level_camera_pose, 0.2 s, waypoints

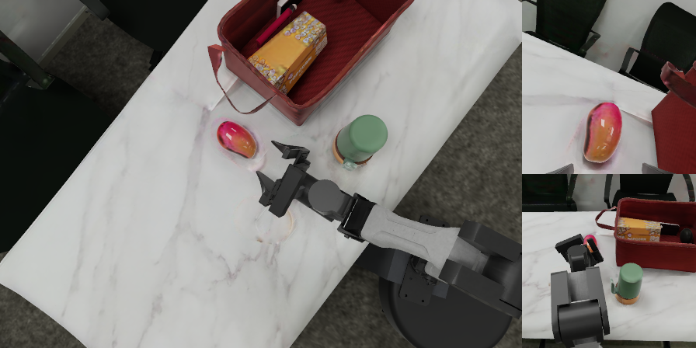R 16 868 123, -79 28 54, 43 -37 82, 74. Camera 944, 0 99 10, 100 0 0
R504717281421528554543463582074

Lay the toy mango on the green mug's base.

R502722281420520557553478582074
